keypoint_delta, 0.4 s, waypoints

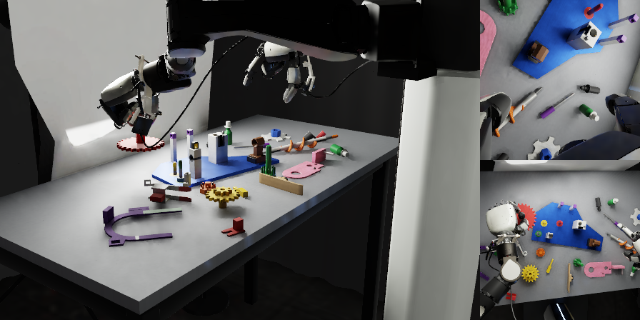R 76 292 1540, -38 92 -8, -90 -34 28, 98, tips -6 -134 79, -5 -8 88, -23 -74 14, -41 -74 7, -58 -73 -5. L -239 329 1301, 12 77 63, -98 0 20, 19, tips 14 -93 76, 13 -48 77, 18 -72 14, 35 -73 4, 53 -71 -3. Camera 492, 0 31 95, 100 0 0

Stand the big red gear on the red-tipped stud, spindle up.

R499499499500499499500500499 L604489619539499495502498498i500500500
